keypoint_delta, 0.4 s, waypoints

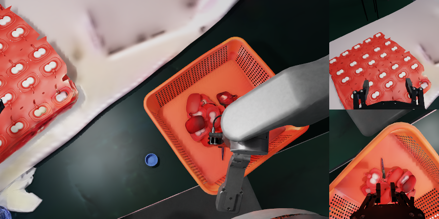R 136 895 111, 0 100 1, -99 0 11, 19. L -347 722 166, -13 57 81, 99 4 13, 71. Camera 989, 0 98 21, 100 0 0

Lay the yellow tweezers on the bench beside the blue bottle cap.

R503582492497501499506501494
